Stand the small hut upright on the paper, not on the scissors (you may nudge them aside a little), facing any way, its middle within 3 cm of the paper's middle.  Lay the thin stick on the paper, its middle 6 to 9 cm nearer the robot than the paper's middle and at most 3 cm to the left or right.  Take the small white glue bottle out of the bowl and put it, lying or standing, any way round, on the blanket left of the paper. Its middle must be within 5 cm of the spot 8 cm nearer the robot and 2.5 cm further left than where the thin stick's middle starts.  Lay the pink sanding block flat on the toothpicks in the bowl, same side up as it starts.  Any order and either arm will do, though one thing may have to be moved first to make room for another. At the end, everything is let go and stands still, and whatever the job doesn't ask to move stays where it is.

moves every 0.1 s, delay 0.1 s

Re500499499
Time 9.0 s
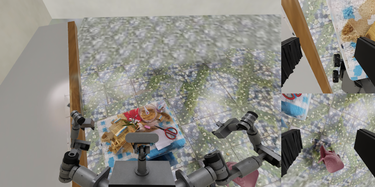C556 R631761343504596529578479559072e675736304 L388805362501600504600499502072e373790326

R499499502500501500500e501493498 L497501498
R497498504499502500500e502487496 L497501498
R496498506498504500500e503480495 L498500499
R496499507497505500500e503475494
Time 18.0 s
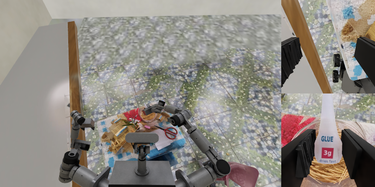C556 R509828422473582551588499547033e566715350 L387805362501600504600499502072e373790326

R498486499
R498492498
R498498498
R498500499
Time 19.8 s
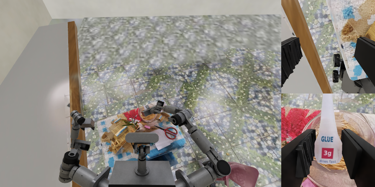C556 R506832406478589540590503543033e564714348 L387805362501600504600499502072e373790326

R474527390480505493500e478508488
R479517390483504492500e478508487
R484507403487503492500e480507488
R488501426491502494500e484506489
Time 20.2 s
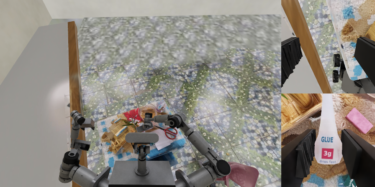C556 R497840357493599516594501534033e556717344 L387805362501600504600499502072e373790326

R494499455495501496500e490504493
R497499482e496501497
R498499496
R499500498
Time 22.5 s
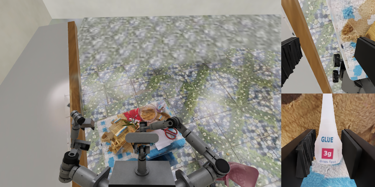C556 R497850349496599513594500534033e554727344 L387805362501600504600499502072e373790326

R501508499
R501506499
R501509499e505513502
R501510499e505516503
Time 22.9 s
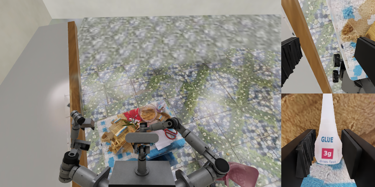C556 R497853349496599513594500535033e554731344 L387805362501600504600499502072e373790326

R499509498
R500506499
R500502499500500500515
R500500500500500500515
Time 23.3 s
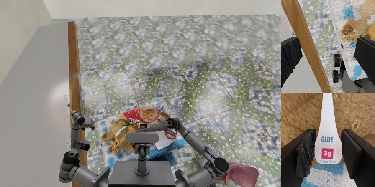C556 R498855349496599513594500534045e555734344 L387805362501600504600499502072e373790326

hold
hold
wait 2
R500495499
R500489500
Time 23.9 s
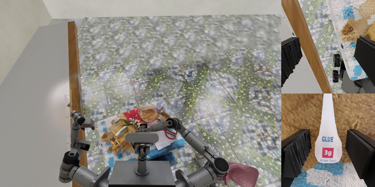C556 R498854349496599513594500534047e556734345 L387805362501600504600499502072e373790326

R500487501e507497504
R500488500e508498505
R499488500500501500524
R499487500500500500524
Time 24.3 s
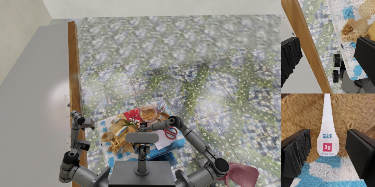C556 R498849349496599513594499534067e557732346 L387805362501600504600499502072e373790326

R499493500500500500505
R500498501
hold
hold
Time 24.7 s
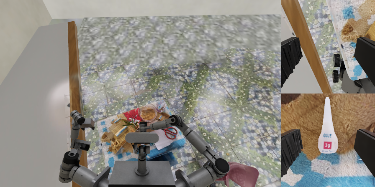C556 R498847349496599513594499534071e557729346 L387805362501600504600499502072e373790326

hold
R502498504501502500500e501498501
R505492514504508500500e502494501
R509486525508514499500e502490501
R511482530510516500500e502489501
R509482527509515501500e502489501
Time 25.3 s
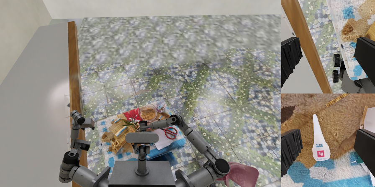C556 R501842358500597524599496515071e558727346 L387805362501600504600499502072e373790326

R506488518506510500500e501493500
R501495507502503500500e500498500
hold
hold
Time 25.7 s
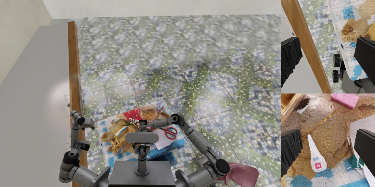C556 R503839363502596529600496506071e558726346 L387805362501600504600499502072e373790326

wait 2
R502503506502504500500e498503499
R506509523507513500500e494512497
R512513538512521500500e491521495
R517514543514525500500e489525493
R517512537513522500500e490524492
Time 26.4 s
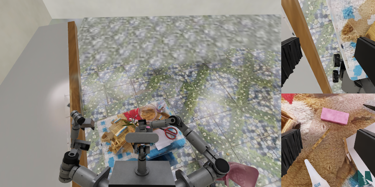C556 R508843378512590541597498477071e556731345 L387805362501600504600499502072e373790326

R512508523509514500500e494517494
R504503507503505500500e497506497
hold
hold
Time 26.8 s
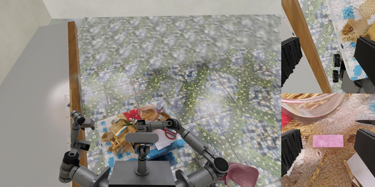C556 R511845383518587547594499465071e553737343 L387805362501600504600499502072e373790326

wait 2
R500505501
R500509501
R501510501
R501510502
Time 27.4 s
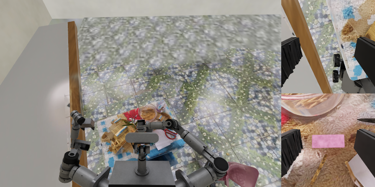C556 R511848384518587546593500464071e553739342 L387805362501600504600499502072e373790326

R501510501
R500510501e503514499
R500509501e504515499
R501510499
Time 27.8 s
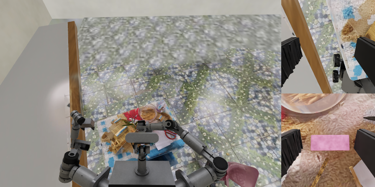C556 R511852385518587547594500465071e553743342 L387805362501600504600499502072e373790326

R501506500500500500495
R500502500500500500495
R500500500500500500491
R500500500500500500491
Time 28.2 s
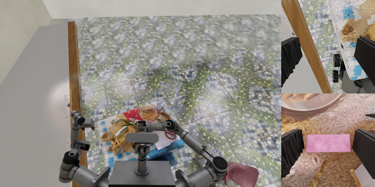C556 R511853385518587547593500464061e554745341 L387805362501600504600499502072e373790326

R500500500500500500491
R500499500500500500491
R500500500500500500491
R500500500500500500495
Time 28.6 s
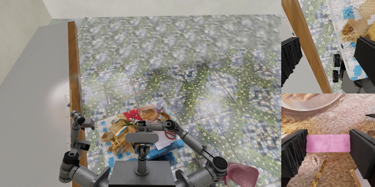C556 R511853385518587547593500464053e554745341 L387805362501600504600499502072e373790326

R500500500500500500495
R500495500500500500495
R500489500500500500505
R500487501
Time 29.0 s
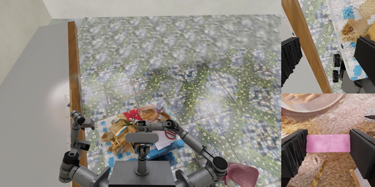C556 R511850385518586547594500465053e554743342 L387805362501600504600499502072e373790326

R500488501
R500488500
R500487500e506497504
R499487501e507498504
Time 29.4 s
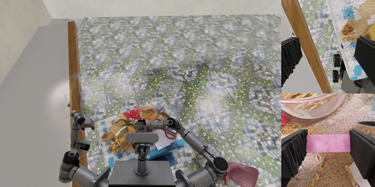C556 R511846385518586547593500465053e555739344 L387805362501600504600499502072e373790326

R499489500
R500488500
R500487501
R499488501
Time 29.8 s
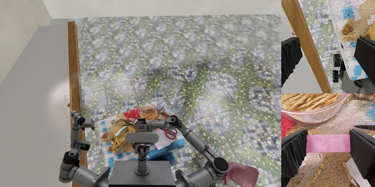C556 R511841385518586547594500465053e557737345 L387805362501600504600499502072e373790326

R499488500
R500487500
R500487501
R500488501e506498503
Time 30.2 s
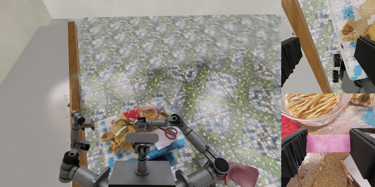C556 R511834385518586547594500465053e559733346 L387805362501600504600499502072e373790326

R500488500e506498503
R500493500
R499498500
hold
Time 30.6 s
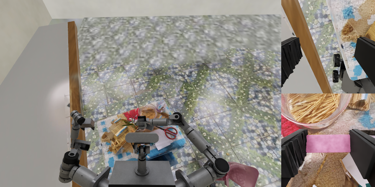C556 R511832385518586547593500464053e560732347 L387805362501600504600499502072e373790326

hold
R500501503499499500500e501500501
R500503511498496500500e504501502
R500505521498492500500e507502504
R501506530498490500500e510502506
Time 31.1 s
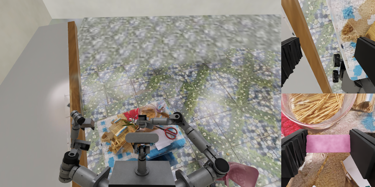C556 R510833390514588546596499472053e562733348 L387805362501600504600499502072e373790326

R502505536499488500500e512502506
R504503540500487501500e514502507
R506500541501488501500e514501507
R507498539503490500500e511502505
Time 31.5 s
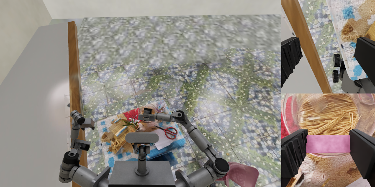C556 R512834408503588548600500493053e567733350 L387805362501600504600499502072e373790326

R507498530503492500500e508502503
R505499518501495500500e506501502
R502500507e501501500
hold
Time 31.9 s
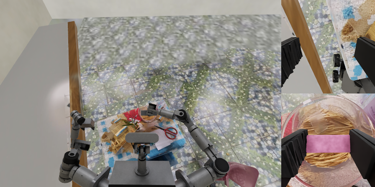C556 R514834416500587550600500499053e570734352 L387805362501600504600499502072e373790326

hold
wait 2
R500505500
R500511499
R500513498
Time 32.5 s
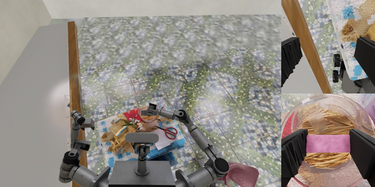C556 R513837415500587549600500500053e569736351 L387805362501600504600499502072e373790326

R500513498
R500513498
R501513499
R500508500
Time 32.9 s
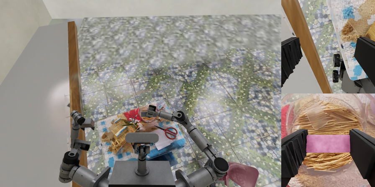C556 R513842414500587549600500500053e568739350 L387805362501600504600499502072e373790326

R500507499
R500509499
R501506499
R500506499
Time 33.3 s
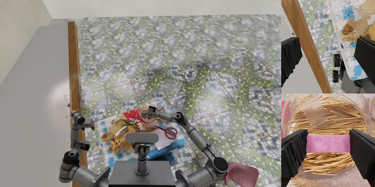C556 R514845414500587549600500499052e567741350 L387805362501600504600499502072e373790326

R500508500
R500506499
R500502500500500499516
R500501500500500500516
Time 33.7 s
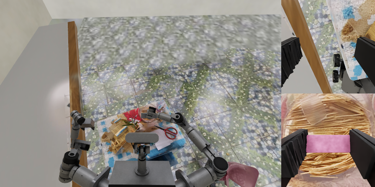C556 R514847414501587550600500499063e567743349 L387805362501600504600499502072e373790326

hold
hold
hold
hold
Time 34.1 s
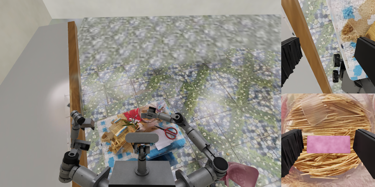C556 R513847414500587550600500499068e567742349 L387805362501600504600499502072e373790326

R500495500
R500490500
R500488501
R500488501
R500488500
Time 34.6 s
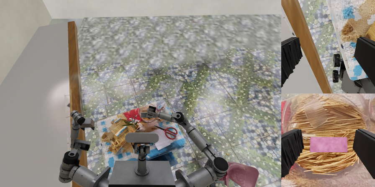C556 R513842414500587550600500500068e568740350 L387805362501600504600499502072e373790326

R500488500
R500493501
R500498501
hold
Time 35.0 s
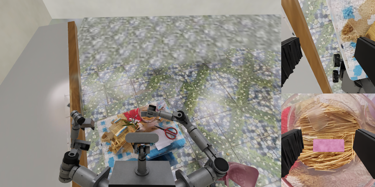C556 R513839414500587550600500500068e569737351 L387805362501600504600499502072e373790326

hold
R500500500500499499500e499500500
R500499499500496499500e501497501
R501498499499493498500e505493503
R503496498498490497500e508491504
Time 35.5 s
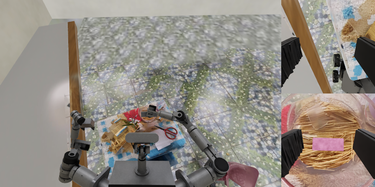C556 R514839413498587548600498508068e571735352 L387805362501600504600499502072e373790326

R505495497497487497500e512487506
R508494497497484496500e513485506
R511494497497483495500e515483506
R514494496497482495500e516482505
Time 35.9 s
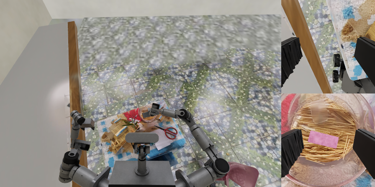C556 R517837412493590543595493529068e576729354 L387805362501600504600499502072e373790326

R517493494497482496500e519479505
R521493493497482496500e520478504
R523493493497482496500e521479503
R526493493497483496500e521479502
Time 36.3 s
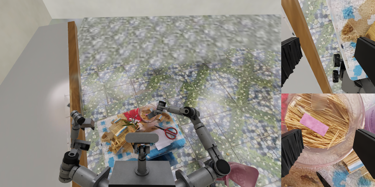C556 R526834408487593535580490559068e585719356 L387805362501600504600499502072e373790326

R527492492497484497500e521479501
R528492493498486498500e521479500
R528493493499488498500e520481499
R527493493499489498500e520482498
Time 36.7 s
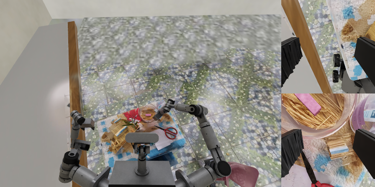C556 R536832404483594529566489574068e593712356 L387805362501600504600499502072e373790326

R525493494499490499500e518484497
R523493496499492500500e517485497
R521494497500494500500e514488497
R517496497500496500500e511490497
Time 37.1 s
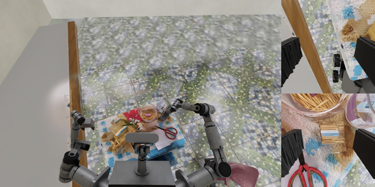C556 R546829402480595526556490582068e600706355 L387805362501600504600499502072e373790326

R512497498500497500500e508493498
R507498499e505496499
R503499499e502499499
hold
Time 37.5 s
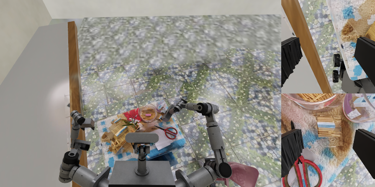C556 R549828401479595525554490584068e602704354 L387805362501600504600499502072e373790326

hold
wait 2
R498505502
R497510503
R498513502
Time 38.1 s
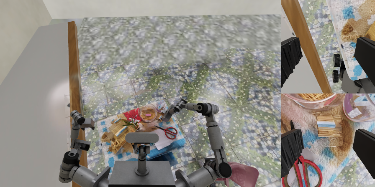C556 R549831402480595525554490584068e602706355 L387805362501600504600499502072e373790326

R498513503500499500500
R498512503
R498512502
R498513502
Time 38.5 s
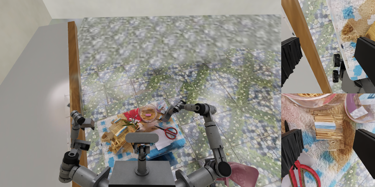C556 R549835403479595525553490584068e601710356 L387805362501600504600499502072e373790326

R497513502500499500500
R497512503
R498512503
R498513503
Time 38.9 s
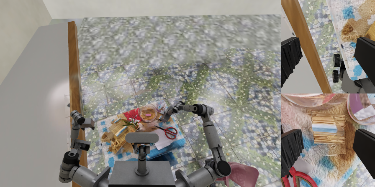C556 R547841405479595525553489584068e599716357 L387805362501600504600499502072e373790326

R498513502499499499500
R498512502
R497512503
R497511502
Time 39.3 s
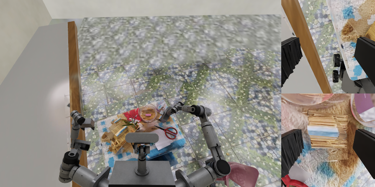C556 R546846406479595524552490585068e598721358 L387805362501600504600499502072e373790326

R498511502
R498511503
R497511502
R498506500500500500495
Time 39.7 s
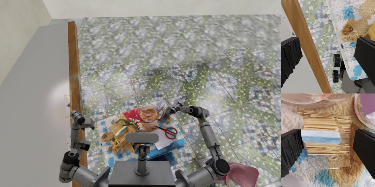C556 R545850407479595524552490585066e597725358 L387805362501600504600499502072e373790326

R500501499500500500495
R501500500500500500491
R500500500500500500491
R500500500500500500491
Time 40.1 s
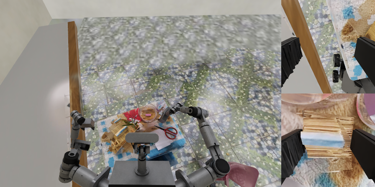C556 R545850407479595524552490585060e596726358 L387805362501600504600499502072e373790326

R500500500500500500495
R500501500500500500495
R502497497500500500495
R504494494500500500505
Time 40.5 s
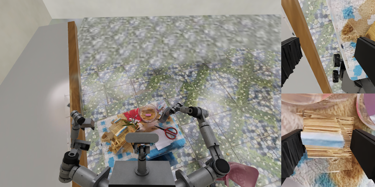C556 R545850406479595524552490585060e597724358 L387805362501600504600499502072e373790326

R504493493
R503492493
R503491495
R502490497
